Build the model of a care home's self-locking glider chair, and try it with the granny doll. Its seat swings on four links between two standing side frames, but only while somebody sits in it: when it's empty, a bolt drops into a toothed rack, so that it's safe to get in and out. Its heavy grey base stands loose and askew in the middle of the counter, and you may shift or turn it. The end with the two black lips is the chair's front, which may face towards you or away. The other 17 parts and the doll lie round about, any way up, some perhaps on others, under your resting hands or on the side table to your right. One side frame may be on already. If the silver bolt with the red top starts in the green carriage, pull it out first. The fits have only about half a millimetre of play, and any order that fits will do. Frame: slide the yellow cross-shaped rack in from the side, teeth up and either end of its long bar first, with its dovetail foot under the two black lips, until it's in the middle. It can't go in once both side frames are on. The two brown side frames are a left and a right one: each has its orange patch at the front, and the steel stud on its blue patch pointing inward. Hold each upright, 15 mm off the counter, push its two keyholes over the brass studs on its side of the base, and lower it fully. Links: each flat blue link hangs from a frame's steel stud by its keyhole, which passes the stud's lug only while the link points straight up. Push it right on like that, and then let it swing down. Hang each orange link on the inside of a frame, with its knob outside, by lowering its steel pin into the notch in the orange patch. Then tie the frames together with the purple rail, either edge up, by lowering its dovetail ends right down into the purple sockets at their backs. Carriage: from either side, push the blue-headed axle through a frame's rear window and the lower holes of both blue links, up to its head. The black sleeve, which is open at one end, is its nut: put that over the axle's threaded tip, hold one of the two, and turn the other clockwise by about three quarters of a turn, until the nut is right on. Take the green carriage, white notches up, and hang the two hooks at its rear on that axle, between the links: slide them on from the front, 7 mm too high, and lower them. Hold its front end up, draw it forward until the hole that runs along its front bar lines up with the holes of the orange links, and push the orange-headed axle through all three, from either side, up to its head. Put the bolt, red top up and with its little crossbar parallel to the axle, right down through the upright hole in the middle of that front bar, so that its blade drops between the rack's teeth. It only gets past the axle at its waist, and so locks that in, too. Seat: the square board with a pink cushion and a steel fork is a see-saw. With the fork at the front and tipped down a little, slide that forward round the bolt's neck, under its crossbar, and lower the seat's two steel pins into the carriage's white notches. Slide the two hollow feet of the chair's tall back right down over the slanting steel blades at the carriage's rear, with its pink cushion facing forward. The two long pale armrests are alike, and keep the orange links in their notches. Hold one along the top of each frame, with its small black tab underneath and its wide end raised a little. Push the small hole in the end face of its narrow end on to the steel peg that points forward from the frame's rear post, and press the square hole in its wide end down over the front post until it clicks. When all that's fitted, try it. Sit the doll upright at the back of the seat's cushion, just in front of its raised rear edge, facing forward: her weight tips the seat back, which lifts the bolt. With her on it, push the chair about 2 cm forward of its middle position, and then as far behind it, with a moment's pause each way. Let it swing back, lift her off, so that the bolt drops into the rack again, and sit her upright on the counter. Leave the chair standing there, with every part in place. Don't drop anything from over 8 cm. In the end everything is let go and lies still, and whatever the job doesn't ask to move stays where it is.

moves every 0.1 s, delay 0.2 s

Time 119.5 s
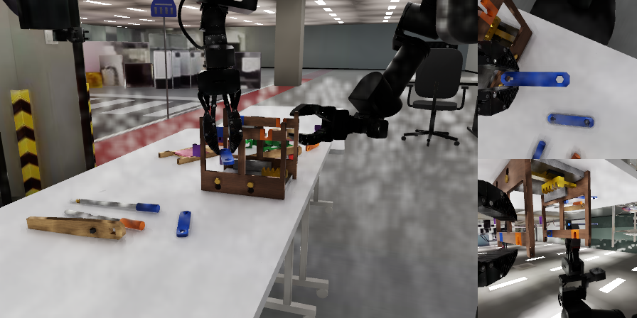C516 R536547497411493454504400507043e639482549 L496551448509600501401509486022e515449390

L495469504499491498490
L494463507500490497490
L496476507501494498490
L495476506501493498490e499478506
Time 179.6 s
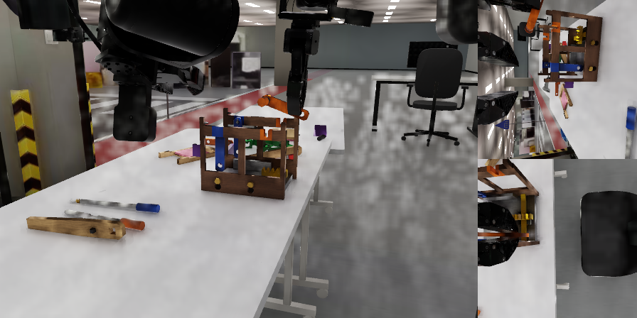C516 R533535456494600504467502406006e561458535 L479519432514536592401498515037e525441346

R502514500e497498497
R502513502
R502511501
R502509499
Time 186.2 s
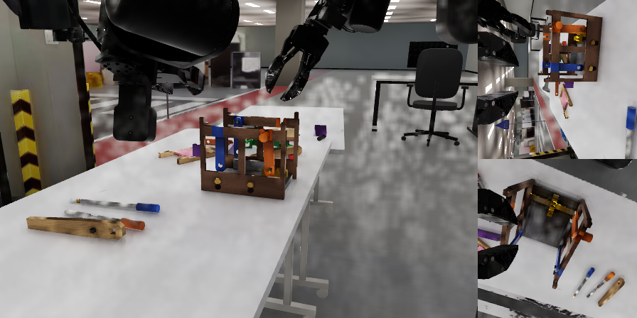C516 R524529487450586497414450497030e592473552 L479519432514536592401498515037e525441346

R486505532490517505500e541521496
R485505533490517506500e541523492
R487510535491518505500
R487511536491517504500
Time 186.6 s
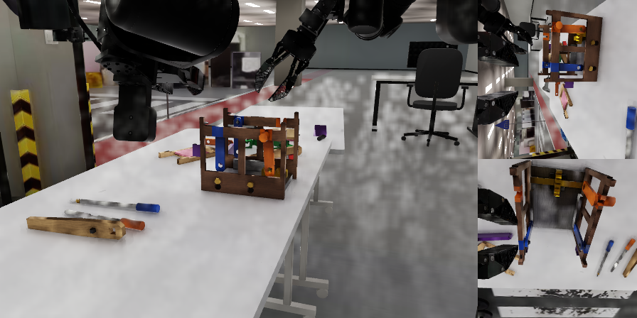C516 R518530498442581498421444524030e607480552 L479519432514536592401498515037e525441346

R491507523494511503500
R491507525495511503500
R488511527493513503500
R491511526495511502500
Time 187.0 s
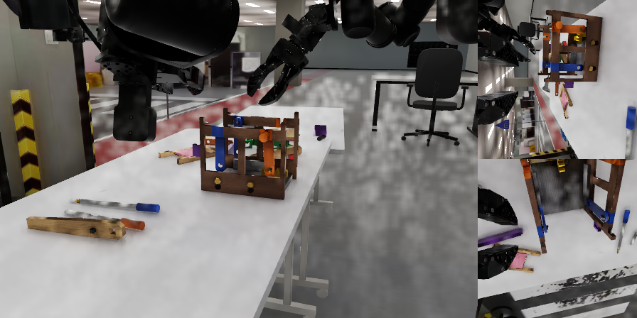C516 R513534510437578501431444545030e618486549 L479519432514536592401498515037e525441346

R491511526494511502500e515515483
R489514529492512503500e514517479
R492514528494512502500
R492513530494512502500
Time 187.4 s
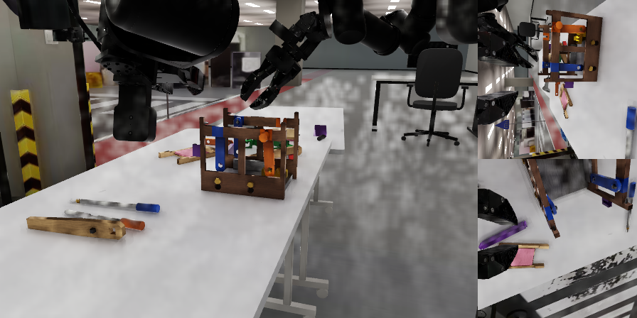C516 R508538519435576503441447561030e623492543 L479519432514536592401498515037e525441346

R489515530492513502500
R491514529494512502500
R490512527494511502500
R490515530493512502500
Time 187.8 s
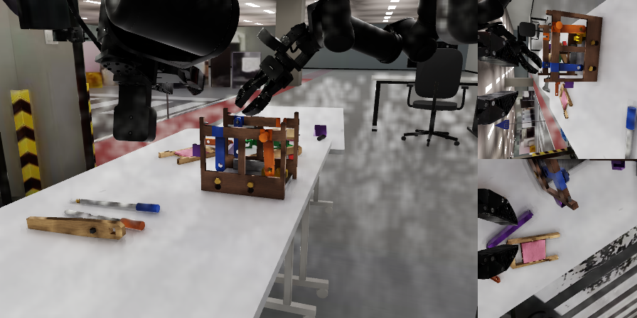C516 R504543530433574507454452575030e626497536 L479519432514536592401498515037e525441346

R491513529494511502500
R491513528494512502500
R489514531493513503500
R490511527494511503500
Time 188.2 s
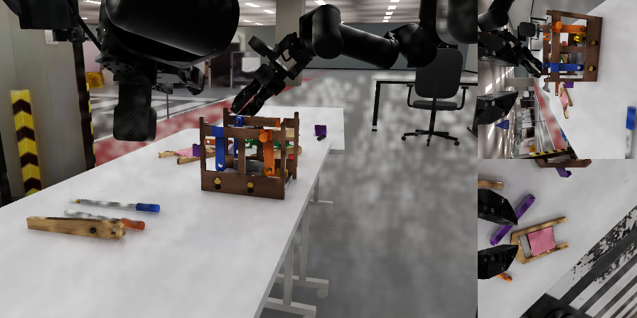C516 R500549541433573510468458585030e624501530 L479519432514536592401498515037e525441346

R490511529494512502500
R488513530492513503500
R490511527494511503500
R491512528494511502500
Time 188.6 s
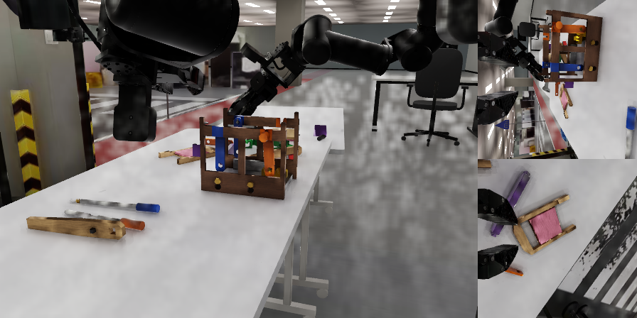C516 R496554551432572514484467593030e619503525 L479519432514536592401498515037e525441346

R488514530492513503500
R489511527494511502500
R490512527494511502500
R489511527493512503500
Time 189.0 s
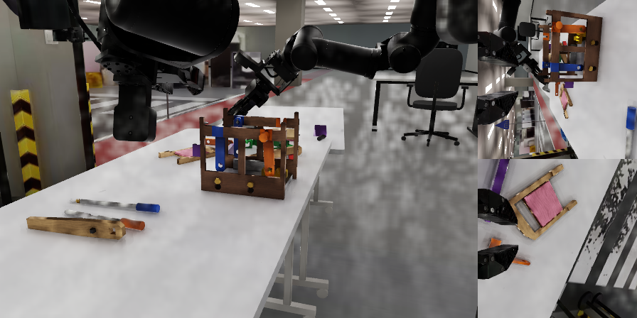C516 R492560562432571518501476597030e611504521 L479519432514536592401498515037e525441346

R491512526493511502500e482494506
R494506515496506501500e491494509
R497504515499505500500
R495506512497505501500
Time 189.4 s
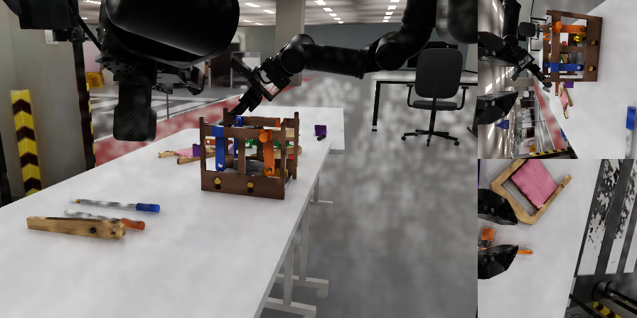C516 R488564571433571521516485598030e604503521 L479519432514536592401498515037e525441346

R495506512497505502500
R496504512498505501500
R497504508498504500500e495495508
R497503507498503501500e497495509
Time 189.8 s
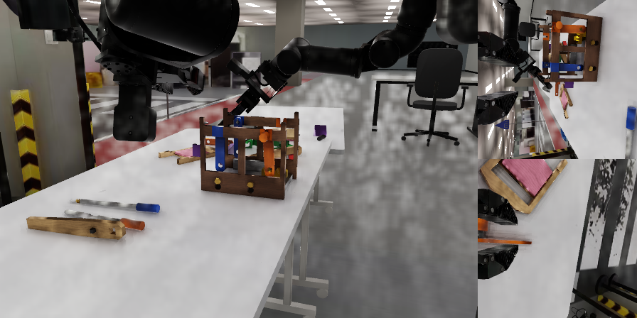C516 R486566576433571524522488597030e600501522 L479519432514536592401498515037e525441346

R498503509499502500500
R498504507498503500500
R497502508499503501500
R498501505
